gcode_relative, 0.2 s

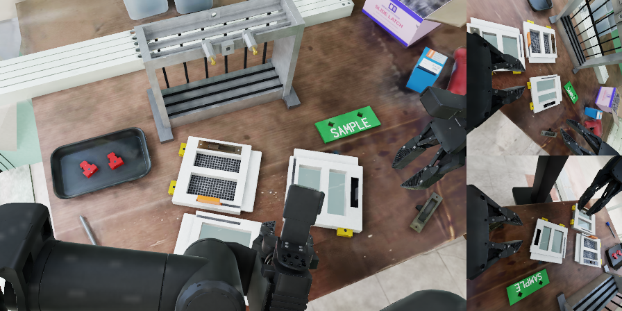R 327 -375 98, -7 45 -89, 95 -23 -19, 43. L 293 -101 114, 47 -33 -82, -58 -82 0, 43. Camera 155 50 783, 42 -15 -89, -34 -94 0

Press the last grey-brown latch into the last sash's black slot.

T1 G91 G1 X-5.9 Y-9.1 Z-1.3 A2.7 B-1.0 C7.9 S43.9
T2 G91 G1 X0.0 Y0.0 Z0.0 A0.0 B0.0 C0.0 S44.3
